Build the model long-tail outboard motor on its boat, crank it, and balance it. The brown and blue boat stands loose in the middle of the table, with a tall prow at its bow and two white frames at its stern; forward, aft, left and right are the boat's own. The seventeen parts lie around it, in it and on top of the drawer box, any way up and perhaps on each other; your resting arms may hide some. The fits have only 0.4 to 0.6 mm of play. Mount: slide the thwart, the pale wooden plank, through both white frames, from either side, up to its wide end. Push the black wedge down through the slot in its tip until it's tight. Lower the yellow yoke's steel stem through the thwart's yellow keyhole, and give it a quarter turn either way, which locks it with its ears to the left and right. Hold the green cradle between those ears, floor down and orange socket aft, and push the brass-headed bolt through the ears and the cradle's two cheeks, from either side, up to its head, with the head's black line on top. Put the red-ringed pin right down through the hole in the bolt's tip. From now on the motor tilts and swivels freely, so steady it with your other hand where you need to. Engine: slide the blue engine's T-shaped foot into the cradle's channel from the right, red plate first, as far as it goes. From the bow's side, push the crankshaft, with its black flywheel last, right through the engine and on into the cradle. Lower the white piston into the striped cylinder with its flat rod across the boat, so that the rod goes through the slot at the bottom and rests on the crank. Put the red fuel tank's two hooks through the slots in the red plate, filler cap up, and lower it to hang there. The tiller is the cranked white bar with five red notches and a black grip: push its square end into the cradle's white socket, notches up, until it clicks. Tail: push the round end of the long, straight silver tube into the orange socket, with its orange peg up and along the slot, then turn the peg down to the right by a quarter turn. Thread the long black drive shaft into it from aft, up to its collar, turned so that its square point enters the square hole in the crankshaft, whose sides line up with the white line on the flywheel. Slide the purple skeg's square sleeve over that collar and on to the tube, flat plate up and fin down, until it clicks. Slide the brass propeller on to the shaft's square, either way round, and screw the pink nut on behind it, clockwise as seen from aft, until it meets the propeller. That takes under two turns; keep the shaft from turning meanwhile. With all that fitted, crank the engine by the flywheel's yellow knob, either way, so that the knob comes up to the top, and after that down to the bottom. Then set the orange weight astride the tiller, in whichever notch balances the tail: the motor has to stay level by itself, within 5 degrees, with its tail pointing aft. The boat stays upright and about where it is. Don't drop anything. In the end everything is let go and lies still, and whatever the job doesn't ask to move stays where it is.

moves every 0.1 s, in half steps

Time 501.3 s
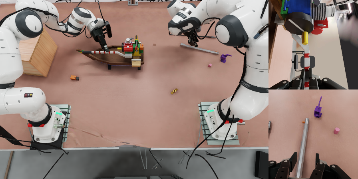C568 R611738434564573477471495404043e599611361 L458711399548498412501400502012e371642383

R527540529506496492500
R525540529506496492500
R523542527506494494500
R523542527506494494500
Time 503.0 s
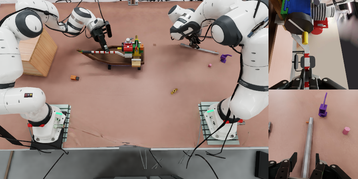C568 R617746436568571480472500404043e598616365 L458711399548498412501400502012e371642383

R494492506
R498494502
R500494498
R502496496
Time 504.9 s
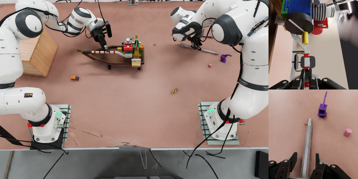C568 R621749435568570477470498405043e599617367 L458711399548498413501400502012e371642383

R518528499
R516524501e488504498
R516524501e486506496
R518522499
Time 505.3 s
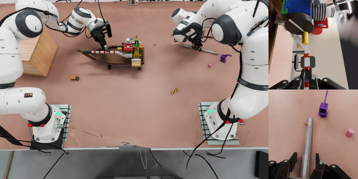C568 R623751434568570478470498405043e600617367 L458711399548498413501400502012e371642383

R512520498
R506516498
R502512498
R502510500
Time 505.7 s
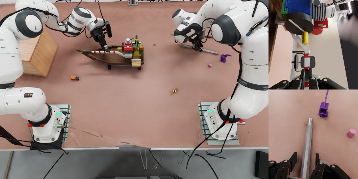C568 R624752434568570478470498404043e599617367 L458711399548498413501400502012e371642383

R502510500
R502510498
R500508496
R500506498
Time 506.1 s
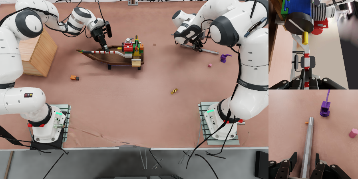C568 R625753434568570480472500404043e598618367 L458711399548498413501400502012e371642383

hold
hold
hold
hold
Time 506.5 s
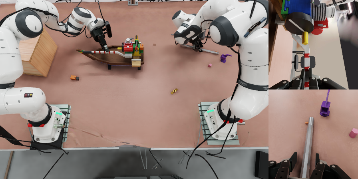C568 R625753434568570480472500404043e598618367 L458711399548498413501400502012e371642383

hold
hold
hold
R498498500500500500460
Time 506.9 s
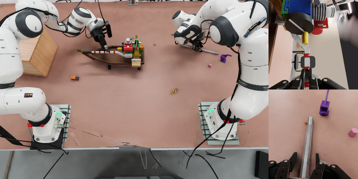C568 R625753434568571480471500404043e598618367 L458711399548498413501400502012e371642383

R498498502500500500460
R498498502500500500460
R498498502500500500473
R498498502500500500483
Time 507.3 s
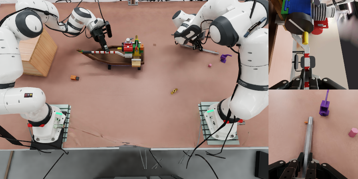C568 R624753434568571480471500404017e598618367 L458711399548498413501400502012e371642383

R498498502500500500484
R498498502500500500484
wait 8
R500486498
R498474500
R484450503
